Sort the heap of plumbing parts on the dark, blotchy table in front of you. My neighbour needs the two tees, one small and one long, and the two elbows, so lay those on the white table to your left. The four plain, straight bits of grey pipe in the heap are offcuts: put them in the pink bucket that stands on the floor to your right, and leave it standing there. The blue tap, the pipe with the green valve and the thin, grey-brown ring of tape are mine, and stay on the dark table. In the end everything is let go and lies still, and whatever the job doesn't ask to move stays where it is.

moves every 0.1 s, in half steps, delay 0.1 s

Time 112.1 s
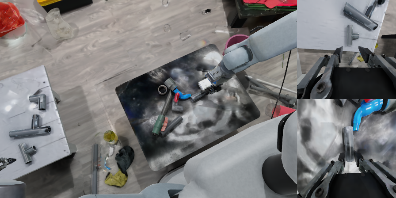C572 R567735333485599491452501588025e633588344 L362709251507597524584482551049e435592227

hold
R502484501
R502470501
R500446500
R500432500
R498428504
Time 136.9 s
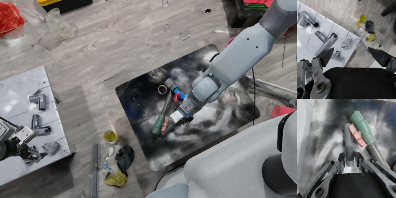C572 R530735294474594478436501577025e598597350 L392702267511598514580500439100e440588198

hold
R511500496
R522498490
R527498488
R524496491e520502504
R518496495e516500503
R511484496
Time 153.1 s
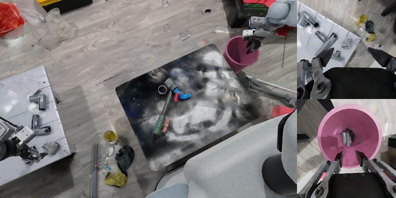C572 R637743400501600499514501599039e662609337 L392702267511598514580500439100e440588198

R494378504501500503520e549468452
R489394506503500503540
R491408507504500502540
R496450498501500503532
R497484501501500503515
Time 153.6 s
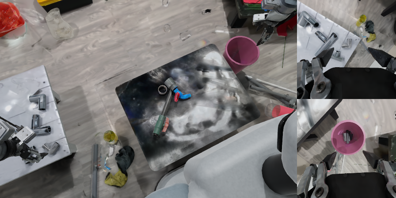C572 R636717401500600500514500599089e670600328 L392702267511598514580500439100e440588198

R502500496500500500505
hold
hold
hold
hold
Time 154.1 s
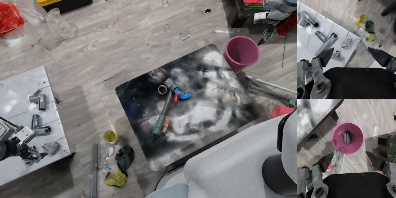C572 R636716400500600500514500599099e671600327 L392702267511598514580500439100e440588198

hold
hold
hold
hold
hold
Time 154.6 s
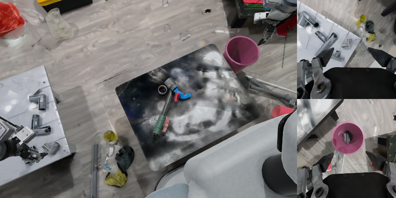C572 R636716400500600500514500599099e671600327 L392702267511598514580500439100e440588198

hold
hold
hold
hold
hold
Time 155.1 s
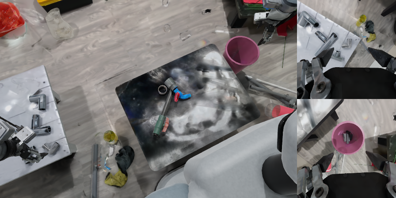C572 R636716400500600500514500599099e671600327 L392702267511598514580500439100e440588198

done
